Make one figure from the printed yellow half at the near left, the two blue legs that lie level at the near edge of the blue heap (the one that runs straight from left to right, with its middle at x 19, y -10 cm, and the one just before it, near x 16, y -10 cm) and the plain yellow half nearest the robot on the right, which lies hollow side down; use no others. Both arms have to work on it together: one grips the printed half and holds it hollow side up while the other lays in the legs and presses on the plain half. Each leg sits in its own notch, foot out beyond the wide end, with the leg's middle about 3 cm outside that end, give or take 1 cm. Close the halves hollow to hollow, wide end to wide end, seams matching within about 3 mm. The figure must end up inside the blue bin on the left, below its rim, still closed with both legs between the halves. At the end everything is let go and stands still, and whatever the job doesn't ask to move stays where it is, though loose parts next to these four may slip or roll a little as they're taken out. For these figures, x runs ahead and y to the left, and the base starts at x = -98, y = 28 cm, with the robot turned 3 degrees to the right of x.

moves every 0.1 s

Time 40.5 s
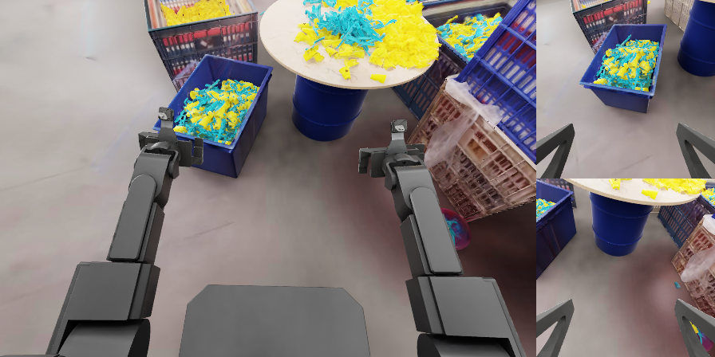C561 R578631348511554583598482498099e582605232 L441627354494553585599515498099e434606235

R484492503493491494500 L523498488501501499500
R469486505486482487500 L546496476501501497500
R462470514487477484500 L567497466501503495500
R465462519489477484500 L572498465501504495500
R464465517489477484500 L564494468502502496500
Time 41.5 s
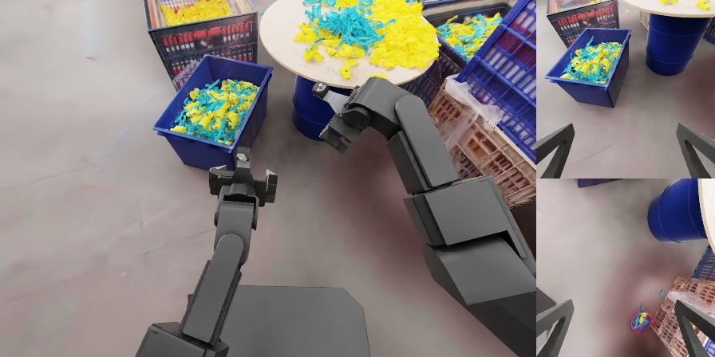C561 R545615354500590543555464575099e587591268 L491625326502549587600507493100e457609215

R474491509491487492500e487481535 L541496479500501495500e511499493
R490498506498497497500 L539496480500501496500e506499498
R502507498e503498500 L523497489e495500504
R504509496497500498500e503500498 L513499494e493501507
R506508496 L525500487500501499500
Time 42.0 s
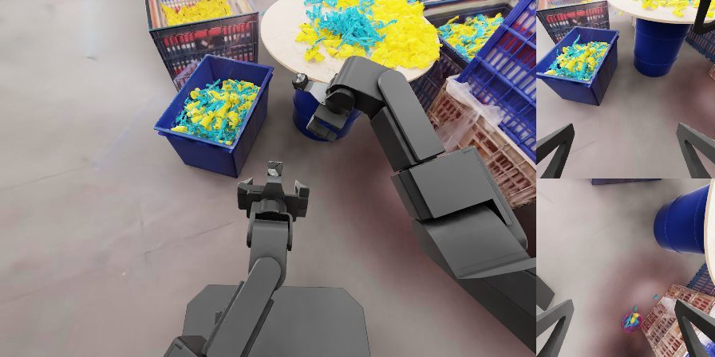C561 R538611357500592540547465581099e584587277 L505623318505548588600502493100e461609213

R506506498e504499499 L520501489e500500504
R504505498e504499499 L517501493e495501510
R503504498 L529499487500502499500
R500502499e502499500 L521499491e502500507
R499501499e502499500 L515500494e496501512
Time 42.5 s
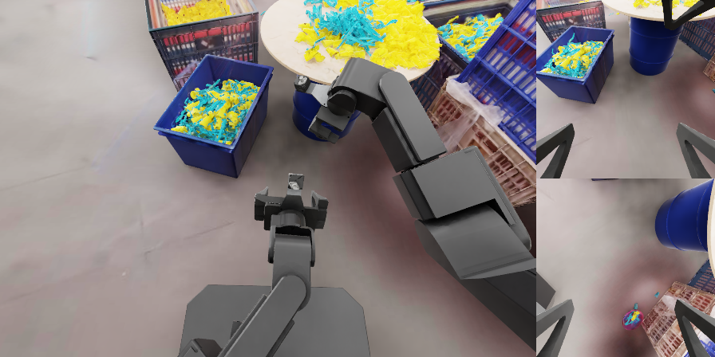C561 R539613357501592539547466581099e584587277 L515624312507548587600501492100e461609215

L529498488501502498500
L522496493
L515500495
L504498500e502500504
hold
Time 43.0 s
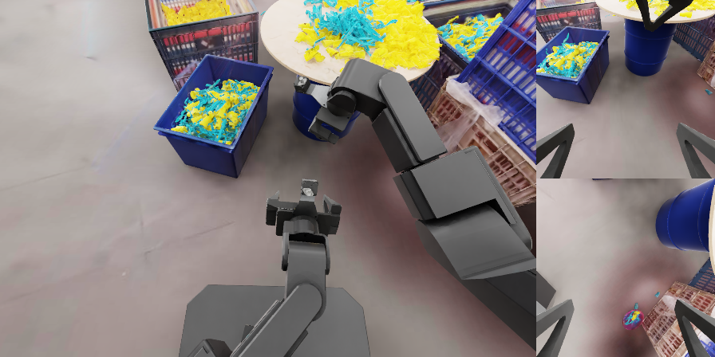C561 R539613356501592538547466581099e585586277 L520623309508547588600500491100e463609216

L503499501
hold
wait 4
B505498500
B510497500
B514495500
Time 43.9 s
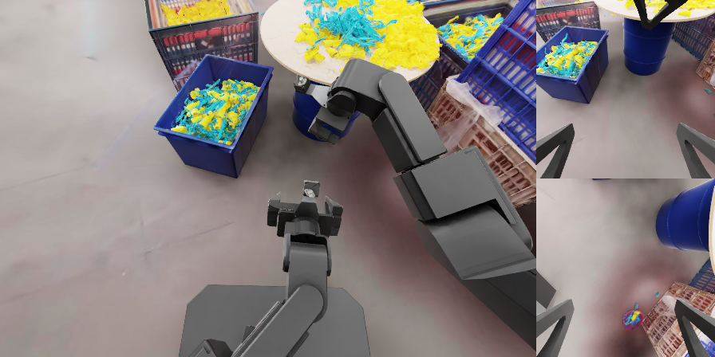C561 R539613357501592538547466581099e585586278 L521623309508547588600500490100e463609216

B518493500
B520493500
B520492500
B520492500
B520492500
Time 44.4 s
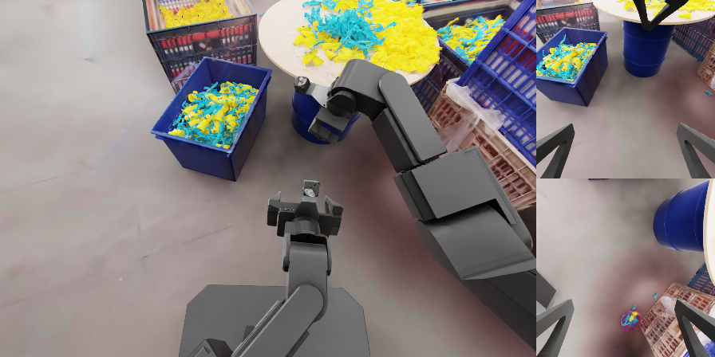C561 R540614353501592538548466581099e585588273 L521624306509547588599500489100e462610213

B520492500
B519492500
B519493500
B519493500
B519493500
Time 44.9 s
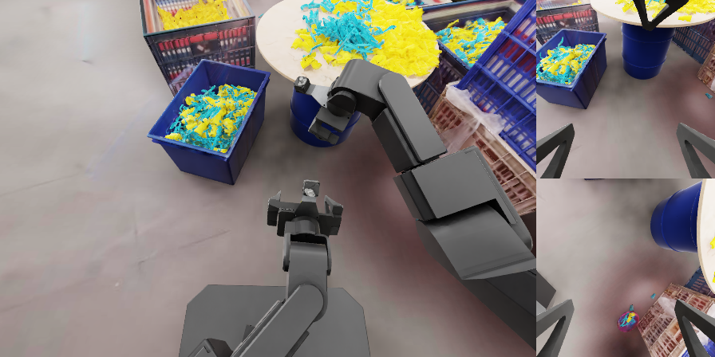C561 R538616358501592538548466581099e584589279 L520626311509547588599500490100e461612219

B520492500
B520492500
B520492500
B520492500
B520492500
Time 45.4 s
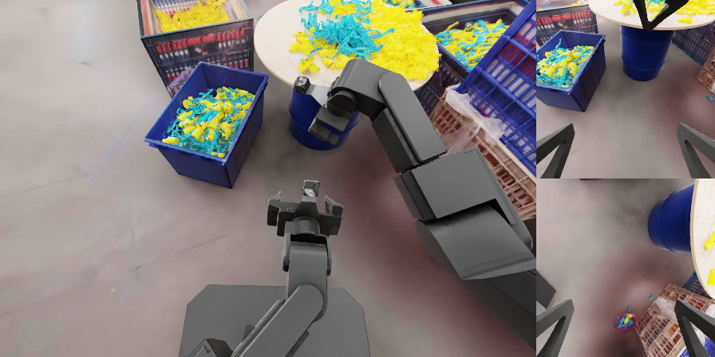C559 R539612359501592538548466581099e584585279 L520622312509547588599500489100e461608220

B520492500
B519492500
B519493500
B519493500
B519493500
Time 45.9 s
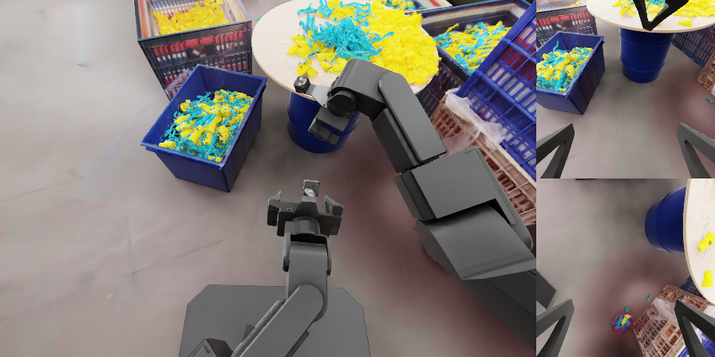C561 R536612356501592538549466580099e581585276 L517622309510547588599500489100e458608217

B520492500
B520492500
B520492500
B520492500
B520492500
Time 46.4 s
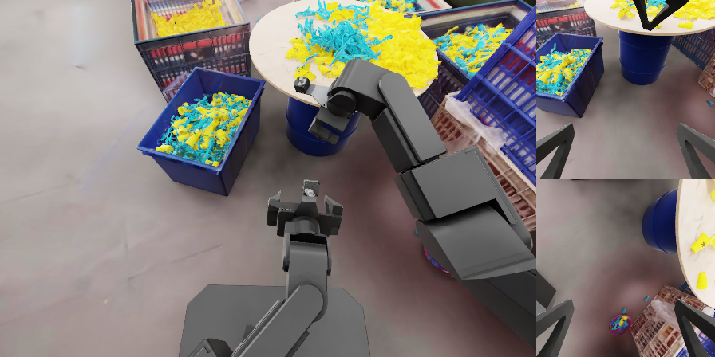C560 R539611355501592538549466580099e584585275 L520622308510547588599500489100e461607216

B520492500
B519492500
B519493500
B519493500
B519493500
